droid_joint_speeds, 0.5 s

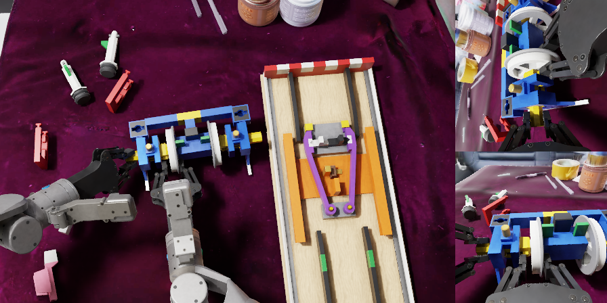R joints 21 2 -78 -75 36 -3 -59, 439 130 65, 94 21 -27, 22 -98 0, 23. L joints -73 67 123 -98 -15 -11 11, 450 211 64, 64 -58 -51, -70 -16 -70, 18. Camera 126 13 1113, 32 2 -95, 6 -100 0

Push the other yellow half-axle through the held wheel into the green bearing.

[0.00, 0.01, 0.00, -0.02, 0.00, 0.00, 0.01, 0.67, -0.03, 0.08, 0.00, -0.06, 0.04, -0.01, -0.04, 0.52]
